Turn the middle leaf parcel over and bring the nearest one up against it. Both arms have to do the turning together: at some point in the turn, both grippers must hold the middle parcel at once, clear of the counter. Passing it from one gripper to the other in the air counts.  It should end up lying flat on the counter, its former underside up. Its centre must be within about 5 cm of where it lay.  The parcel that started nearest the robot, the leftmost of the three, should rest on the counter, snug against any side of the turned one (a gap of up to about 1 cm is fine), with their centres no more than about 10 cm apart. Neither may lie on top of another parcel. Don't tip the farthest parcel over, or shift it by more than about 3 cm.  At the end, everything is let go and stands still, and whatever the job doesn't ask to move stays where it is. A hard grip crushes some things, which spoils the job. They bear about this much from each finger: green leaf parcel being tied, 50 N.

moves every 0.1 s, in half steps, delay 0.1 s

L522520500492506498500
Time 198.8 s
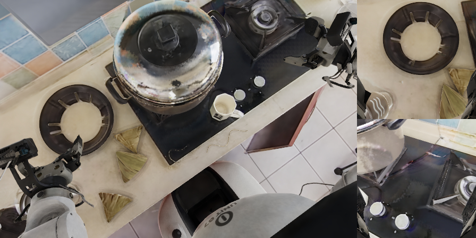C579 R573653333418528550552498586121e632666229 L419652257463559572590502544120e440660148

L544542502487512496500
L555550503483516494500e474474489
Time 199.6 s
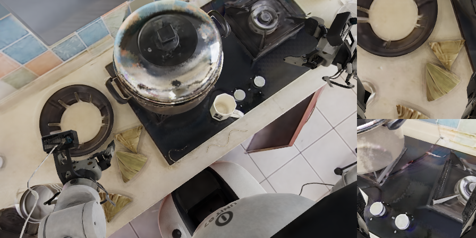C579 R573653333418528550552498586120e632666229 L436668258480574564596502528120e433654148

L544542502487514496500
L553550502483514494500e483484521
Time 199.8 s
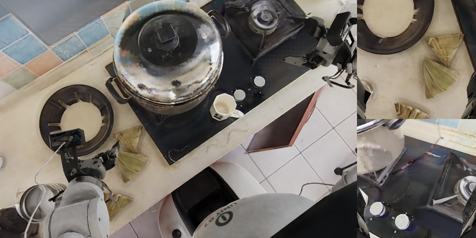C579 R573653333418528550552498586120e632666229 L440672258483577562597503524120e432652149

L537534503488510496500e474474516
L523526503491508500500
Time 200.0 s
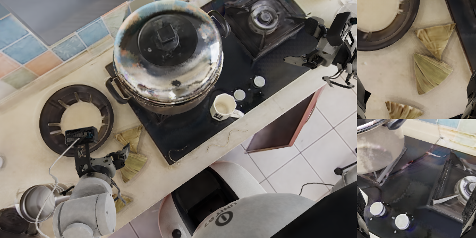C579 R573653333418528550552498586120e632666229 L445676258488580558598501519120e431651151

L524526501490508497500
L527524500490508497500e485484517
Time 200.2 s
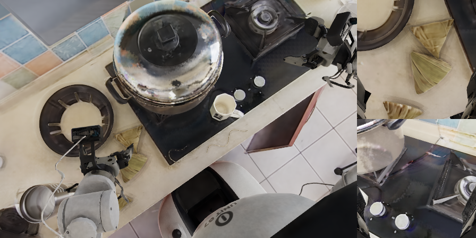C579 R573653333418528550552498586120e632666229 L448679258490582556599501516120e429650152

L520518501494506499500e479476514
L511514501495504502500
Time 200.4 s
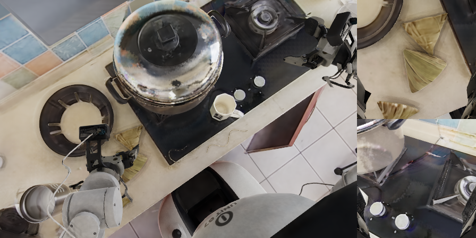C579 R573653333418528550552498586120e632666229 L451681258492584554599500513120e428649154

L511514501496504500500
L511512501496504498500
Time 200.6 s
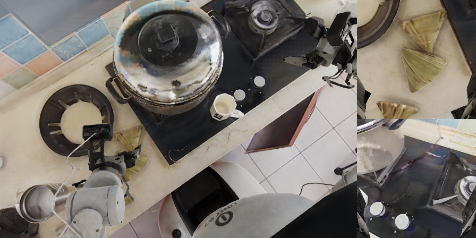C579 R573653333418528550552498586120e632666229 L452683258493585552599501512120e427648155

L509510500e483476507
L508508502496502498500e479470510
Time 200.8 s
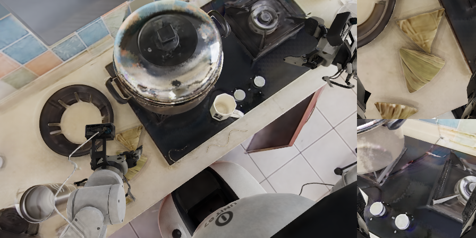C579 R573653333418528550552498586120e632666229 L453684258495586552599500511120e427647155

L502508501
L504508502497502501500
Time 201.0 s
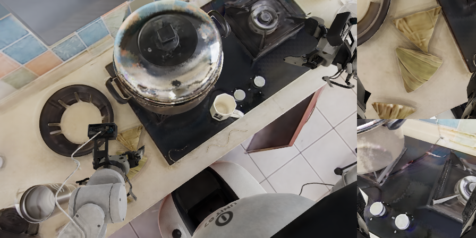C579 R573653333418528550552498586120e632666229 L454685258495586550600500510120e425645156

L504506500
Le492488503
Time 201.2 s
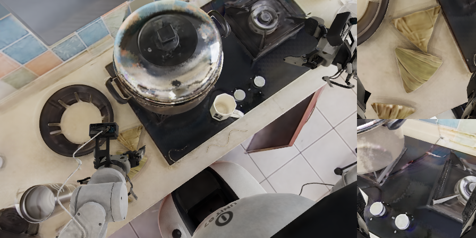C579 R573653333418528550552498586120e632666229 L454685258495587550600500509120e425645157

Le492488503
L496498500
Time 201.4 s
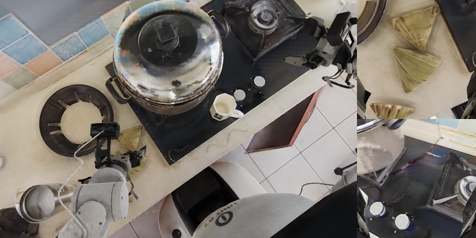C579 R573653333418528550552498586120e632666229 L455686258496587550600500509120e424644157

hold
hold
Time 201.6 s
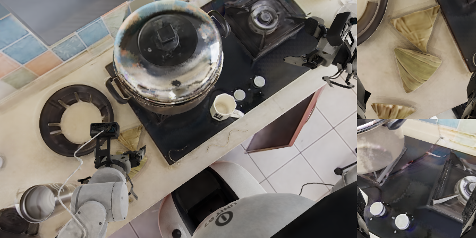C579 R573653333418528550552498586120e632666229 L455685258496587550600500509120e424643157

hold
L501528489492490503500
L504556478485482504500
L514552480486488502500
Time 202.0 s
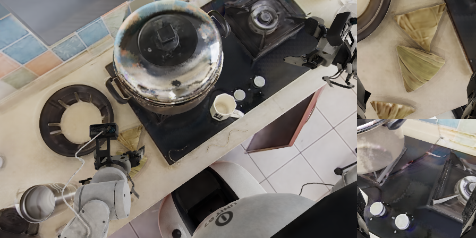C579 R573653333418528550552498586120e632666229 L454689257491588546599502515120e424644158

L512554481486488502500e499500524
Re513488497 L510562480483482503500e500500531
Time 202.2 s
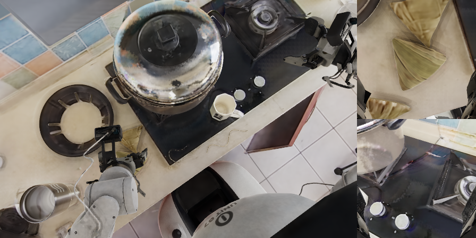C579 R573653333418528550552498586120e632666229 L455694255489590541598503519120e425645160

Re515486496 L505548485487488504500
R501504498 L508546488490492502500
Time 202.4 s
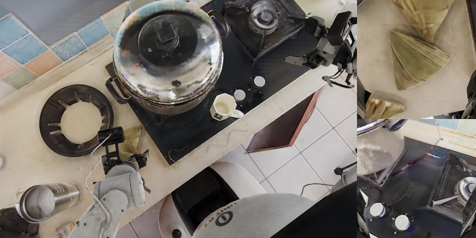C579 R573653333418528550552498586120e633665228 L456701252485593534596507526120e425646163

L506558487490490502500
L508562488493494501500
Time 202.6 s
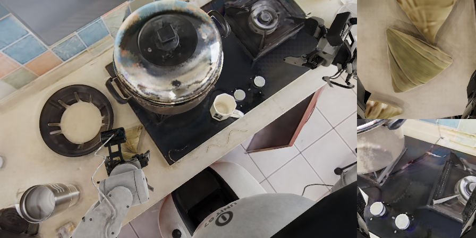C579 R573653333418528550552498586120e633664228 L456705252483593532596508528120e426647164

L506554492496498500500
L503544495
